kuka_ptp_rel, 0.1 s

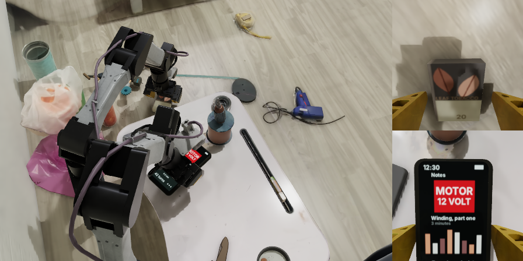R joints 54 103 52 -19 12 29, 239 96 325, 36 15 -92, 39 -92 0, 84. L joints 46 178 118 -25 0 -5, 332 526 36, 6 7 -100, 79 -62 1, 77. Camera 73 -411 1346, 20 49 -85, 92 -38 0

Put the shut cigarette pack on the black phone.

R: PTP_REL {A1 -0.01, A2 -0.06, A3 0.22, A4 -0.20, A5 0.14, A6 0.11}
R: GRIP(77.9)
L: PTP_REL {A1 0.00, A2 0.10, A3 0.00, A4 -0.02, A5 0.00, A6 0.01}
L: GRIP(64.5)
